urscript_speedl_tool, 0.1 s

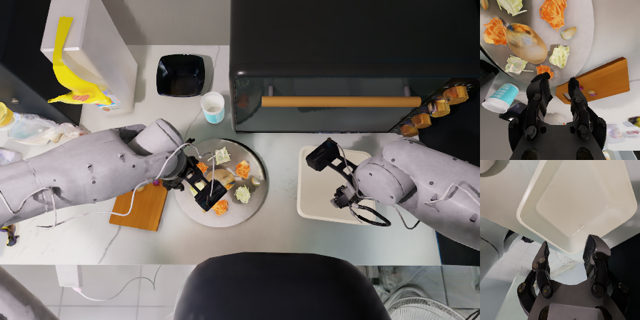R 252 740 141, -3 100 4, 77 0 64, 69. L -137 789 186, 9 100 -1, -69 6 -72, 32. Camera 877, 0 96 29, 100 0 0

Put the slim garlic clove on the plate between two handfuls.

speedl(in_tool([0.000, 0.000, 0.000, 0.00, 0.00, 0.00]), a=5) # right
rq_move(107) # right
speedl(in_tool([-0.166, 0.190, 0.029, -0.12, -0.17, 0.04]), a=5) # left
rq_move(185) # left
